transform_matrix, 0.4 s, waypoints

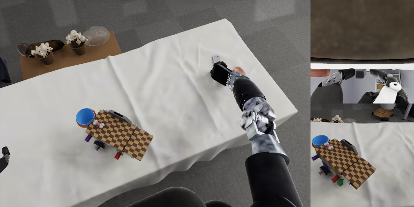R 521 -512 1, 73 -45 -51, 52 85 -1, 26, tips 27 18 144, 16 66 141, 2 26 75, -14 30 76, -32 34 79. L 474 379 134, 79 -13 -60, 61 5 79, 35, tips -16 19 141, -5 77 137, 6 33 70, 22 35 69, 39 39 70. Camera 125 -7 764, 41 -18 -89, -39 -92 1
right matrix: -0.440 0.519 0.733 0.521 0.258 0.855 -0.451 -0.512 -0.860 -0.009 -0.510 0.001; gripper: 0.026; thumb: 0.027 0.018 0.144; index: 0.016 0.066 0.141; middle: 0.002 0.026 0.075; ring: -0.014 0.030 0.076; little: -0.032 0.034 0.079
left matrix: 0.076 0.609 0.789 0.474 0.990 0.045 -0.130 0.379 -0.115 0.792 -0.600 0.134; gripper: 0.035; thumb: -0.016 0.019 0.141; index: -0.005 0.077 0.137; middle: 0.006 0.033 0.070; ring: 0.022 0.035 0.069; little: 0.039 0.039 0.070

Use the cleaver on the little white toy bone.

right matrix: -0.431 0.517 0.740 0.522 0.251 0.856 -0.452 -0.515 -0.867 -0.009 -0.499 0.001; gripper: 0.015; thumb: 0.027 0.020 0.143; index: 0.016 0.062 0.140
left matrix: 0.077 0.605 0.792 0.475 0.990 0.047 -0.132 0.378 -0.117 0.795 -0.596 0.134; gripper: 0.040; thumb: -0.016 0.021 0.141; index: -0.005 0.076 0.137
